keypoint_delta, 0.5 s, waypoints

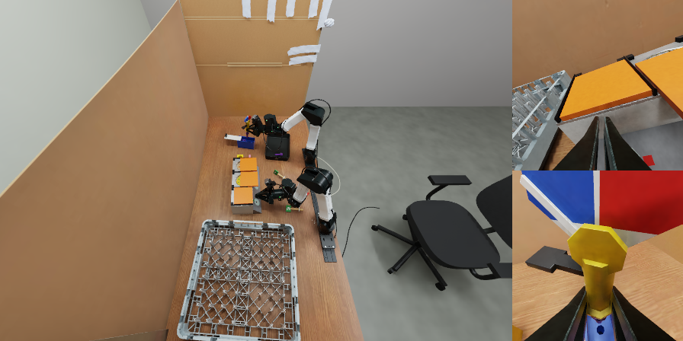R -52 879 1044, -90 26 34, 35 1 94, 23. L 8 948 544, -99 12 -3, 2 36 93, 6. Camera 1060, 0 79 61, 100 0 0

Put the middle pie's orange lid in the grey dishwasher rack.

R500500500508501522492500479 L529447524499512537498466466
